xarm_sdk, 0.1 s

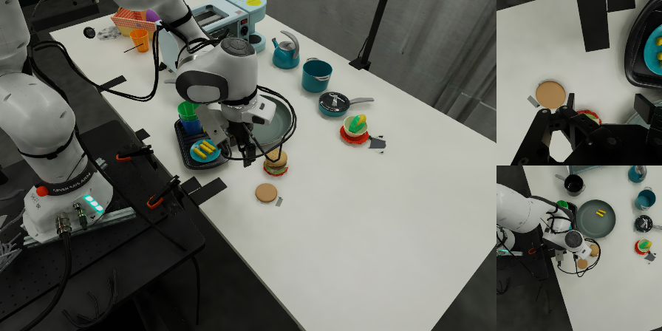R 399 -169 97, 0 1 -100, 20 98 1, 82. Camera 44 -638 791, 39 48 -78, 78 -63 0
arm.set_servo_cartesian([399.0, -168.7, 96.8, 179.6, 0.2, 168.5])
arm.set_gripper_position(798)

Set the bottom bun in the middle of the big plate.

arm.set_servo_cartesian([408.1, -217.9, 75.7, 179.9, -0.4, 165.1])
